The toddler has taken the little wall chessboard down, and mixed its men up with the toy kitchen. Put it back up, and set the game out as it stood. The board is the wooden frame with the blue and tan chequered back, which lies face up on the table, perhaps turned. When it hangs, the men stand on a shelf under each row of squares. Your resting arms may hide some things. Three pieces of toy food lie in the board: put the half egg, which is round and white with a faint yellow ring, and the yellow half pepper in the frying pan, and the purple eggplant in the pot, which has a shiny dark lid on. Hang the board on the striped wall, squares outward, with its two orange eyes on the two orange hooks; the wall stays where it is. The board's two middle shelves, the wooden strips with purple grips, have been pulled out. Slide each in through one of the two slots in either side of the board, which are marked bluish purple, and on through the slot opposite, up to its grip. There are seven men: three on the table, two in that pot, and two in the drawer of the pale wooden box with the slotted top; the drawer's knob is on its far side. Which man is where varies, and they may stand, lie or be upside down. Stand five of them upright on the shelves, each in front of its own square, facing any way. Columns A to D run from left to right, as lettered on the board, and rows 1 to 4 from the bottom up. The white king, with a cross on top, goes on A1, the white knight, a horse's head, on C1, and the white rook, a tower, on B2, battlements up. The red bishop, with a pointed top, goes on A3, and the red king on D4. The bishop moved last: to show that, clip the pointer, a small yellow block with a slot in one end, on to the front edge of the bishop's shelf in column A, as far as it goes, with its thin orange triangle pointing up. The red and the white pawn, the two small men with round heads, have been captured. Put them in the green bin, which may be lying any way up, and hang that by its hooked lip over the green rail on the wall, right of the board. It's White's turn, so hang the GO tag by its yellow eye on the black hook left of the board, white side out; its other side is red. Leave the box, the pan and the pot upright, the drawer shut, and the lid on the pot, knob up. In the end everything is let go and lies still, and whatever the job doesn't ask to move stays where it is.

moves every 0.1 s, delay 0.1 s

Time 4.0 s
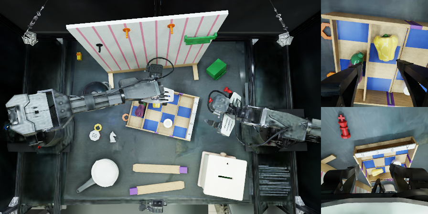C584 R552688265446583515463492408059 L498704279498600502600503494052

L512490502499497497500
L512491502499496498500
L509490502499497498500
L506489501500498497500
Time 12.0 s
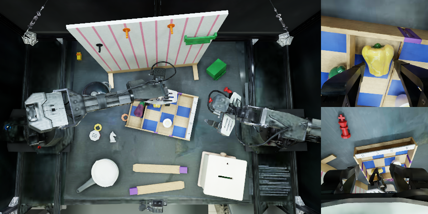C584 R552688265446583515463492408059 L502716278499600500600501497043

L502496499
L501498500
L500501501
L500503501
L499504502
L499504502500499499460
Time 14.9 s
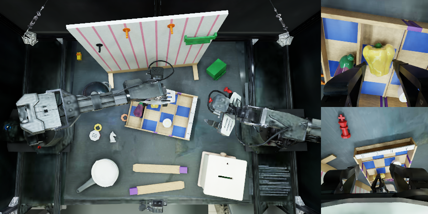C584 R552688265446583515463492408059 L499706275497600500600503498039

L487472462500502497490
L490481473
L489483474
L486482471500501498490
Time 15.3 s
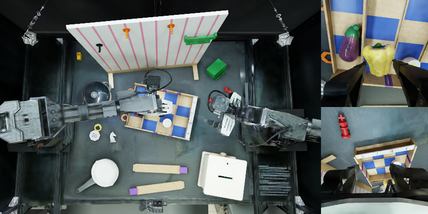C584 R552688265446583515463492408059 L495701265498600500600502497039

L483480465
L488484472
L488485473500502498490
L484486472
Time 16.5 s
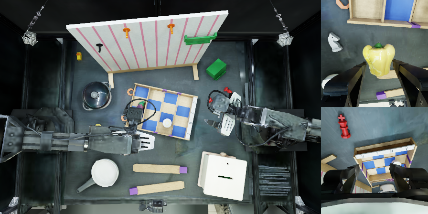C584 R552688265446583515463492408059 L479691236499600500600501492039

L476493468
L483494475
L481497476500502499490
L477499475500502499490
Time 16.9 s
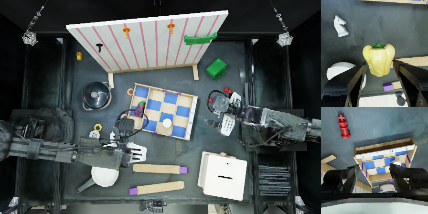C584 R552688265446583515463492408059 L472690227499600501600501491039

L473500469
L481500476
L479503479500502500490
L475506479500502500490
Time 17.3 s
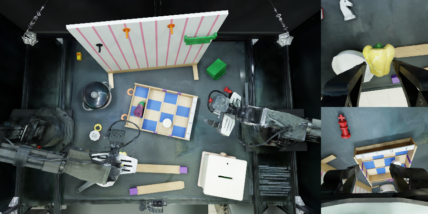C584 R552688265446583515463492408059 L465690218500600501599500489039

L470507473
L479505480
L478509483500502500490
L477513485500502500490
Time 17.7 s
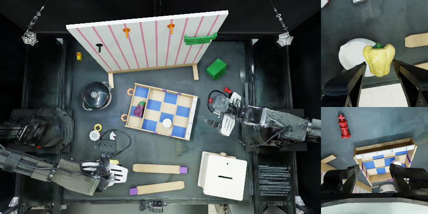C584 R552688265446583515463492408059 L457693211500600501599500487039

L475514484
L478511485
L486507491
L488508495500501500490
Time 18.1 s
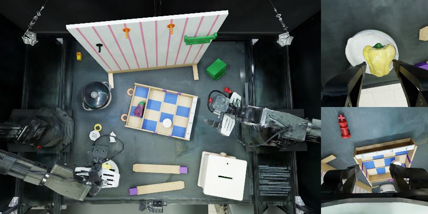C584 R552688265446583515463492408059 L450697206501600501599499485039

L489509497
L489509497
L491507497501501500490
L492506497
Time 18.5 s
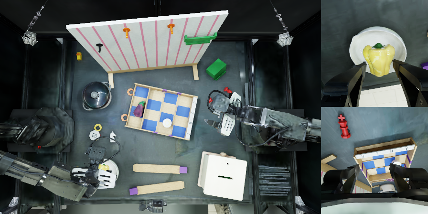C584 R552688265446583515463492408059 L447700205501600501599499484039

L492506498
L493506498
L493506498
L493505498500501501490
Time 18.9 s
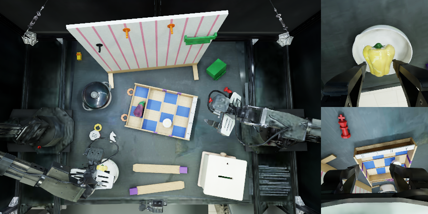C584 R552688265446583515463492408059 L445701205501600501599499484039

L495504499
L497502499
L498501499
L497501499
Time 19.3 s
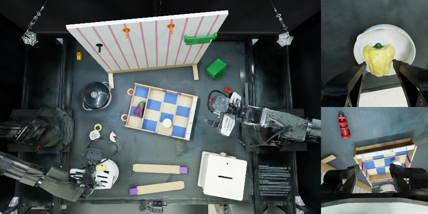C584 R552688265446583515463492408059 L444702204501600501599499483039

L498501499
L498501499
L498501499
L498501499
L498501499
L497501500
L498501499
L498501499
L498501499
L497509498
L497515497499502501490
L496514498
L497514499
L497514499
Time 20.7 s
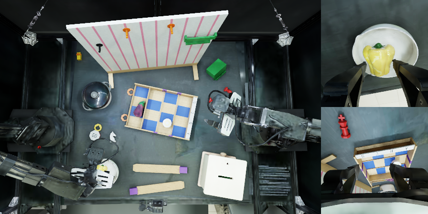C584 R552688265446583515463492408059 L444705204502600499598498482039

L497514500
L497511500
L497509500
L497509499
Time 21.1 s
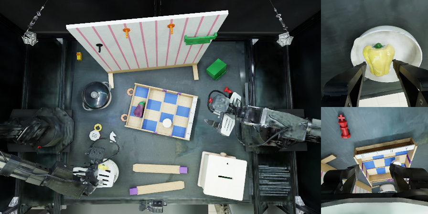C584 R552688265446583515463492408059 L444708204502600499598498482039

L497511500
L497511500
L497510500
L497507500
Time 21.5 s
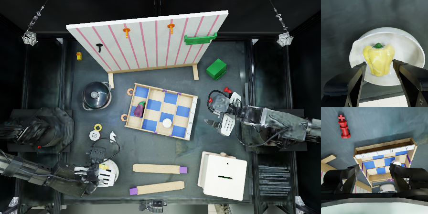C584 R552688265446583515463492408059 L444711203502600499598498482039

L497505500
L496504500
L497504500
L497503500
L497503500
L497503500
L497503500
L497503500
L497503500
L497503500
L497503500
L497503500
L497503500
L497503500501501502514
L497502500501500502511
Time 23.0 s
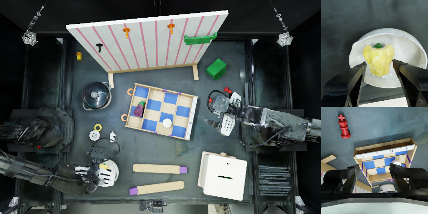C584 R552688265446583515463492408059 L444712203501600500598499482039

L499501500500500501509
hold
hold
hold
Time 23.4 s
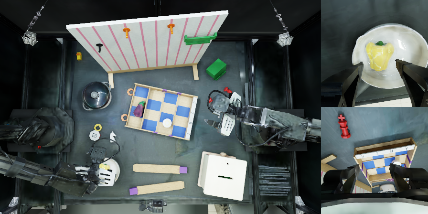C584 R552688265446583515463492408059 L443712203500600500598500482049

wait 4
R514500495 L500487500
R529500491 L500475500
R528503492 L502475498
R530504492 L509473504
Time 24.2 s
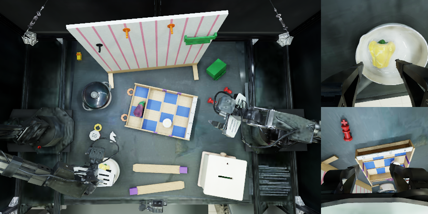C584 R558686263444582515463492408059 L442708204498600501598502482049

R534505490 L515469509
R526505492 L524474519
R514506496 L531483525499499498500
R506507499 L534489527
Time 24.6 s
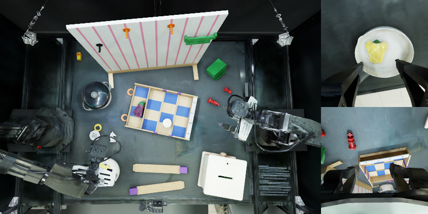C584 R566686261444581515463492407059 L448701209499600500598501480049

R504506499 L535492528500500499510
R503506499 L535493528500500499510
R503506500 L535494527500500499506
R503505500 L536495527
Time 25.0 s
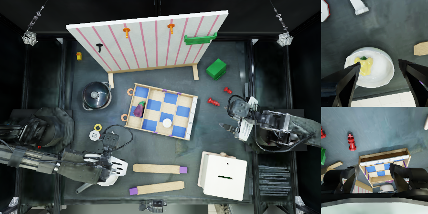C584 R566686261444582515463492407059 L459699218498600500598502479058

R503506499 L536495527
R503506499 L536495527
R503505500 L537495527500500498500
R503506500 L538496527
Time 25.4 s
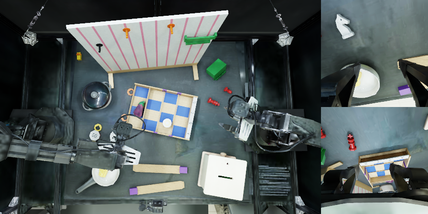C584 R566686261444582515463492407059 L470699227498600500598502478058

R503506500 L538496526
R503506499 L538496526
R503506500 L538496526501500498500
R503506500 L538495526
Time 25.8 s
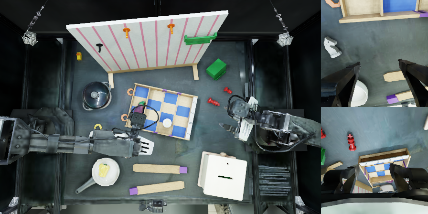C584 R566686261444582515463492407059 L481699236498600499597502477058

R503506499 L538497525
R503505500 L540497526500500497500
R503506500 L539497525
R503506499 L538497525
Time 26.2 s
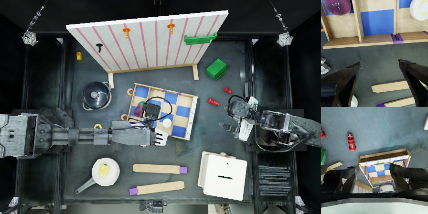C584 R566686261444582515463492407059 L493701243498600499597502476058

R503506500 L536496521501500497500
R503505500 L532496519
R503506499 L528495516
R503505500 L519493513
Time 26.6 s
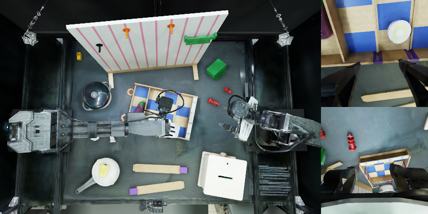C584 R566686261444582515463492407059 L503703249498600499597502475058

R503506499 L516493510
R503506499 L516492510
R503506500 L515493510500500498500
R503506500 L514492510
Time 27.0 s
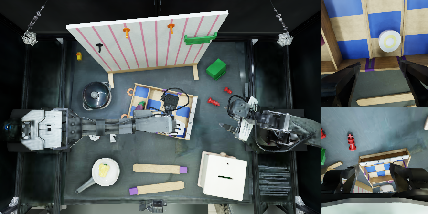C584 R566686261444582515463492407059 L507704251497600499597503475058

R503505500 L512492508
R503505500 L512491507501500497500
R503506500 L511490507501500497500
R503506500 L512491507501499496500
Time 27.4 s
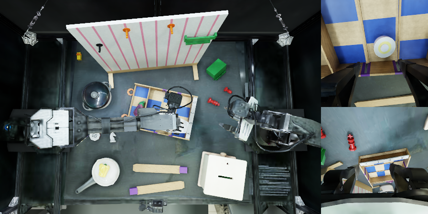C584 R566686261444582515463492407059 L510704252497600499597503474058

R503505500 L509490508501499497500
R503505500 L508490507501499497500
R503505500 L506489506501499497500
R503505499 L505489506500499497500
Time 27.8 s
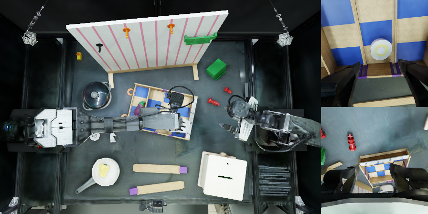C584 R566686261444582515463492407059 L511705253497600499597503474058

R503506500 L505489505500500497500
R503506500 L505489505501499497500
R503505500 L505489504501499496500
R503506500 L505489504501499496500
